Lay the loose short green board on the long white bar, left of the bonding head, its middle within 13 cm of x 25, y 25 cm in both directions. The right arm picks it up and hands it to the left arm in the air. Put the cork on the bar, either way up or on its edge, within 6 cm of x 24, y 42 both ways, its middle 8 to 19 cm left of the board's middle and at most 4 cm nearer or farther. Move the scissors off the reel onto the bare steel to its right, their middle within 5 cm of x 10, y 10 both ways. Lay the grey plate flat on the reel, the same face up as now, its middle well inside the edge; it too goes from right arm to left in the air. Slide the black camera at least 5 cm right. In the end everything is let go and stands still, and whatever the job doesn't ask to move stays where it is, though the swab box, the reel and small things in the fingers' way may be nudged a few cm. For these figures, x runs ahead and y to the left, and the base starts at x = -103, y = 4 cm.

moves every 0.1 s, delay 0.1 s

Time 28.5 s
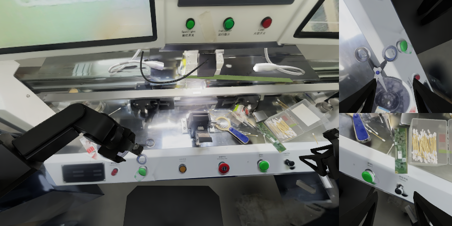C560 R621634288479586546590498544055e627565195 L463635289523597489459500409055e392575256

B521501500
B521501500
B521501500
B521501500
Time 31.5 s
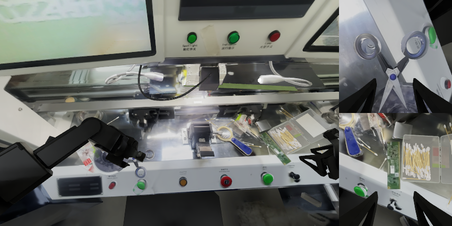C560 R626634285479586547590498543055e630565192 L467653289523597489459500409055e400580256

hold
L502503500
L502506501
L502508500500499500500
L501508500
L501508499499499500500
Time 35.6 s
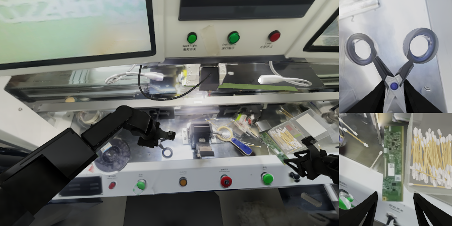C560 R625654287478586546589499545055e627574200 L491657306525597495476501403027e421590267

R496505500 L503503502
R496505500 L505499502500500500520
R497504501 L505499502500500500520
R499502501 L505499502500500499518
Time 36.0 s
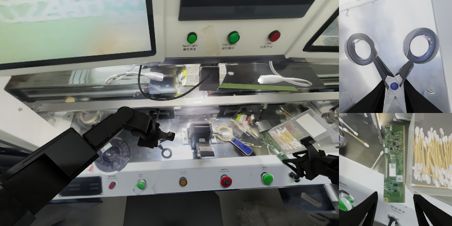C560 R624655287478586545590500544055e626574200 L490659306524597495477501403035e421590267

L505499502
L503499502
L502500501
hold
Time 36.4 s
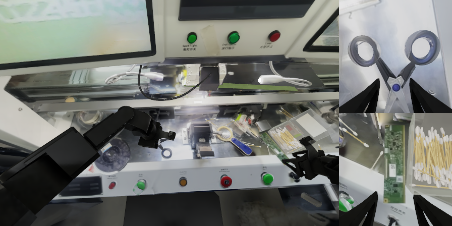C560 R624655287478586545590500544055e626575200 L491659307525597495477501403045e422590268

L500487499
L498473498
L497469500
L495473499
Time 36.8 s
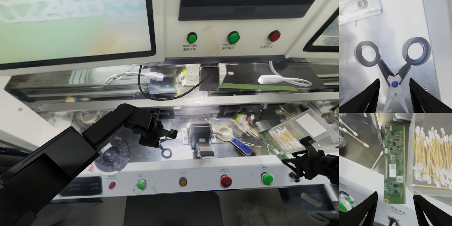C560 R624655287478586545590500544055e626575200 L493653306526596493477499403045e422590268

L490487499
L489497501
L491502499
L491502499
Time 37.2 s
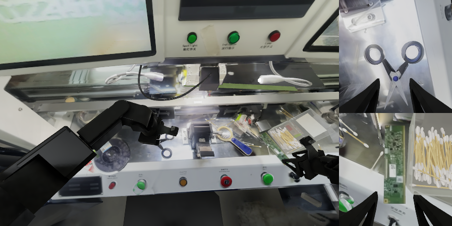C560 R624655287478586545590500544055e626575200 L494647306527596494477500403045e420589267

L491502499
L491501499
L492501500
L496501499
L499502498
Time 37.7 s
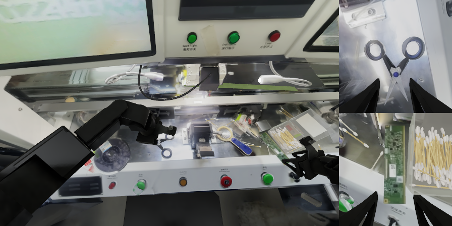C560 R624655287478586545590500544055e626575200 L492647306526596495477501403045e419589267

L500501498
L500502498
hold
hold
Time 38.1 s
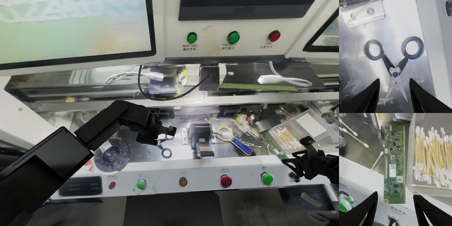C560 R624655287478586545590500544055e626575200 L491647306526596495477501403045e419589267

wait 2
R499503501
R498506501
R497507501
R499508499
R500508499
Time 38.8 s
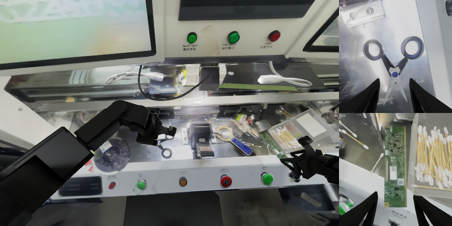C560 R623656288478586546590500544055e625576201 L491647306526596495477501403045e419589267

R501508499
R501508499
R500508498
R500507498
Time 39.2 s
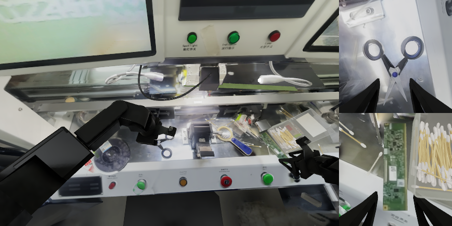C560 R624658289478586546590500544055e625576202 L491647306526596495477501403045e419589267

R500507498
R500500500500500500500
hold
hold
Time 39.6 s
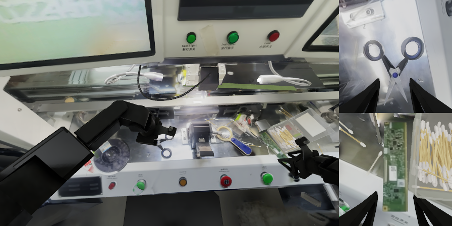C560 R623659289477586546590500544055e625577203 L491647306526596495477501403045e419589267

hold
R500501499500500500472
R500501499500500500472
R500501499500500500484
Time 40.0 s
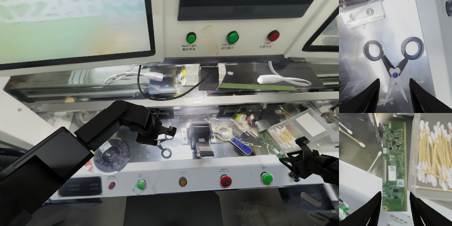C560 R623659289478586547590500544040e625577203 L491647306526596495477501403045e419589267

R500501499500500500490
R500501499500499500490
R500501499500499500490
hold
hold
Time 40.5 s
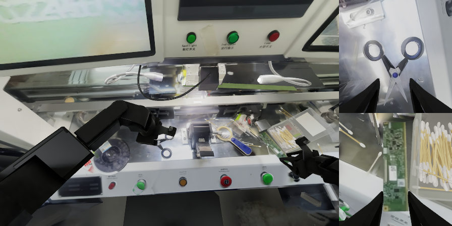C560 R623659289477585547590500544038e625577203 L491647306526596495477501403045e419589266

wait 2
R501490499 L496490495503500497517
R500480498 L493480490506499493517
R494462498 L486464480511499488509
R492448498503496499490 L483452474514499485500
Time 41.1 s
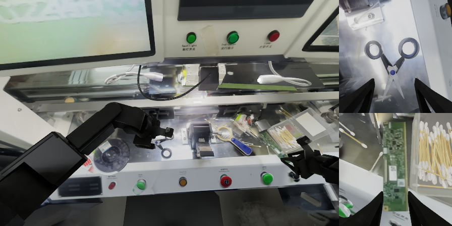C560 R623656288477586545591502542038e625576201 L490643303533595500479507403061e413588261

R480442501508490497490 L484442470516500483500
R468445502509486497490 L487439471517500482500
R448453498511481498490 L498440473516500482500
R440457497513478498490 L504442474515500484500
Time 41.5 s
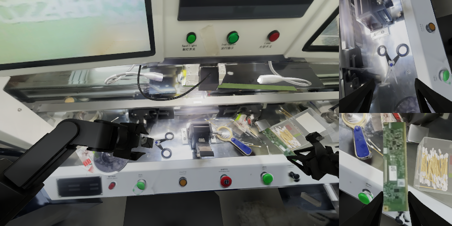C560 R615638287474584548585497552038e627570193 L483623294554582519486531406061e397583242

R434459495513476497490 L513450480513501486500
R430460495514475498490 L514459483510501489500
R425463495514475499490 L513471490507500492500
R423468493512476499490 L510480492505500495500
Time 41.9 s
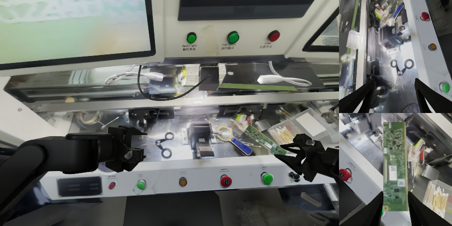C560 R593624286463577552565482574038e626569190 L487605287567567531494546412061e392579231

R419472496512477500490 L506489495503501497500
R419472502514477500490 L504495497
R419474505514478501490 L502498499
R420478504513479501490
